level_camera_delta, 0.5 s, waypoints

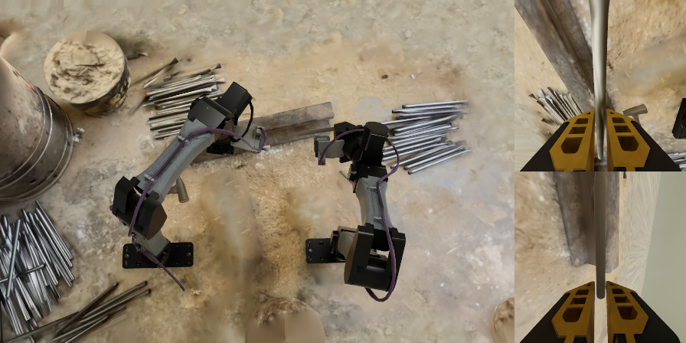R 221 1137 417, -31 61 73, -8 -78 62, 10. L -85 1075 360, 6 99 9, -15 10 -98, 10. Camera 1248, 0 97 25, 100 0 0

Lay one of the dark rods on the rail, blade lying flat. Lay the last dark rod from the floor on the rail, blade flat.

R516471558558490504490 L491525552498464497490
